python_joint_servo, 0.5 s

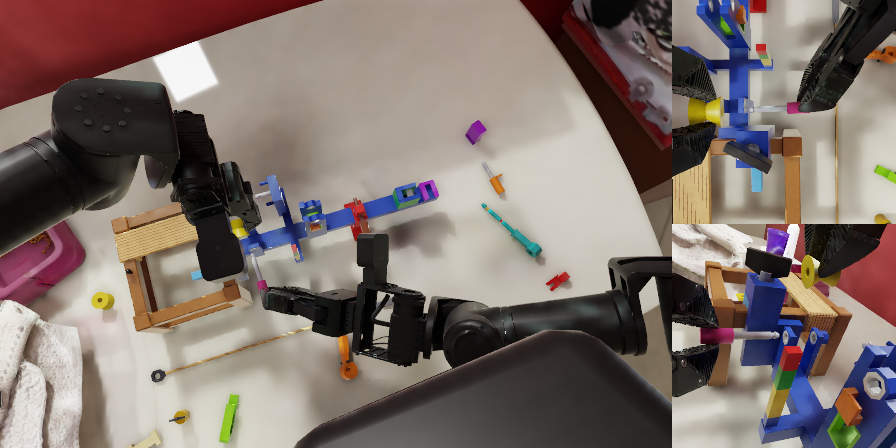R joints -16 -35 81 -107 -92 -16 -19, 287 106 118, 50 70 -50, 2 -59 -81, 14. L joints -96 34 -119 -93 -14 -31 -60, 389 114 194, -8 0 -100, 5 100 0, 21. Camera 168 29 942, 23 -8 -97, -33 -94 0
right.servo_j([-0.282, -0.611, 1.412, -1.861, -1.612, -0.288, -0.334])
right.gripper.move(0.014)
left.servo_j([-1.670, 0.592, -2.078, -1.627, -0.241, -0.540, -1.039])
left.gripper.move(0.021)

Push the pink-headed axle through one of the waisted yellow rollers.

right.gripper.move(0.000)
left.servo_j([-1.613, 0.566, -2.091, -1.611, -0.314, -0.489, -0.989])
left.gripper.move(0.000)
